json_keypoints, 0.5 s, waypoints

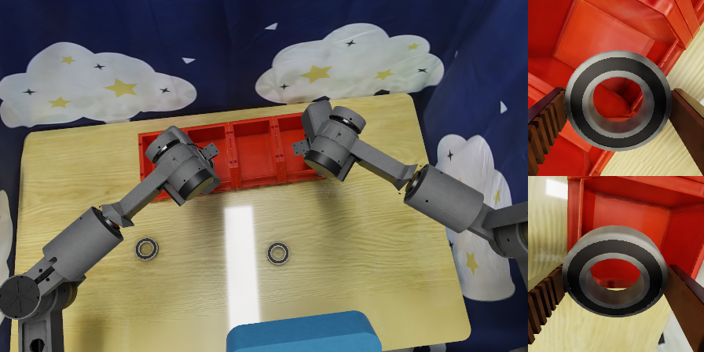R 523 -123 134, 26 5 -96, 95 16 26, 54. L 515 131 116, 24 -11 -96, -85 -50 -16, 54. Camera 145 35 1051, 33 -4 -94, -12 -99 0
{"right": {"points": [492.0, -128.5, 249.8, 487.8, -128.4, 124.3, 558.5, -116.6, 143.9]}, "left": {"points": [486.0, 144.2, 231.4, 483.3, 113.0, 109.8, 546.9, 149.9, 121.7]}}

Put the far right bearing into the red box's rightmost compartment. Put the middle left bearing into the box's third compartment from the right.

{"right": {"points": [504.5, -117.8, 262.2, 511.1, -113.9, 138.7, 567.1, -101.9, 156.7]}, "left": {"points": [503.6, 133.7, 245.0, 507.6, 107.4, 124.2, 561.2, 132.2, 135.5]}}
